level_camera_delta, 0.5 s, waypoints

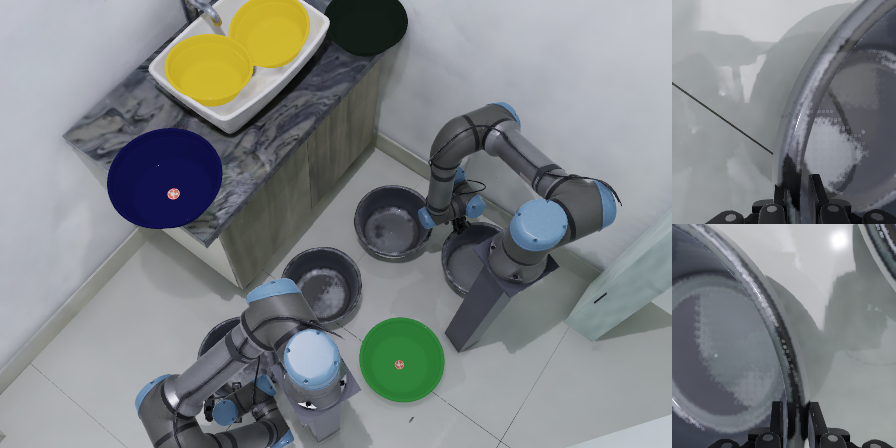R 469 2218 1014, 17 95 -25, -53 30 80, 19. L -327 2217 376, -2 95 30, -6 -30 95, 17. Camera 2343, 0 91 42, 100 0 0

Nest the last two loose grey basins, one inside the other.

R490346505542501528481 L505345509450499496483
